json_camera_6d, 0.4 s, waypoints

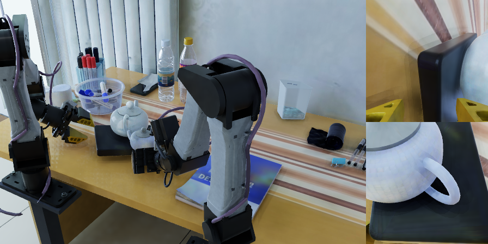R -71 103 1016, -30 9 95, 95 -7 30, 92. L -287 25 1115, 80 38 47, 54 -79 -28, 42. Camera 639, 1 -86 -51
{"right": {"position": [-0.071, 0.103, 1.016], "rotation": [-0.091, -0.993, 0.071, 0.951, -0.066, 0.304], "gripper": 0.092}, "left": {"position": [-0.287, 0.025, 1.115], "rotation": [-0.262, -0.478, 0.839, 0.544, -0.791, -0.281], "gripper": 0.042}}

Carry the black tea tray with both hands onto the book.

{"right": {"position": [-0.071, 0.103, 1.016], "rotation": [-0.091, -0.993, 0.071, 0.951, -0.066, 0.304], "gripper": 0.051}, "left": {"position": [-0.262, 0.026, 1.133], "rotation": [-0.258, -0.452, 0.854, 0.537, -0.802, -0.262], "gripper": 0.042}}
